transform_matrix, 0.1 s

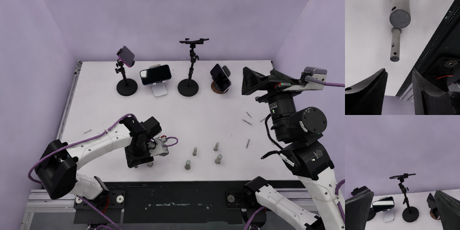R 240 -234 495, 96 10 28, 19 -93 -30, 86. L 133 177 84, -3 3 -100, -96 -26 2, 35. Camera -183 13 960, 52 0 -85, 0 -100 0
right matrix: -0.228 0.187 0.956 0.240 -0.341 -0.935 0.102 -0.234 0.912 -0.302 0.277 0.495; gripper: 0.086
left matrix: 0.263 -0.965 -0.025 0.133 -0.964 -0.263 0.029 0.177 -0.034 0.017 -0.999 0.084; gripper: 0.035

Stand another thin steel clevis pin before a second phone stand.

right matrix: -0.228 0.188 0.955 0.240 -0.341 -0.934 0.102 -0.234 0.912 -0.303 0.278 0.495; gripper: 0.087
left matrix: 0.178 -0.984 0.002 0.141 -0.984 -0.178 0.002 0.168 -0.001 -0.002 -1.000 0.069
